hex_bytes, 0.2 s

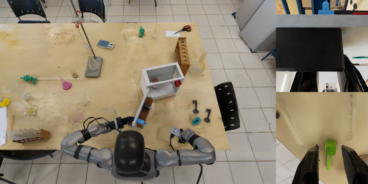R 276 1003 144, 0 100 -1, 54 0 84, 31. L -38 815 231, 95 0 32, 0 100 0, 22. Camera 1024, -1 90 44, 100 1 0

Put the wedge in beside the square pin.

8077FD8398008008009EC800800800800800800E0A
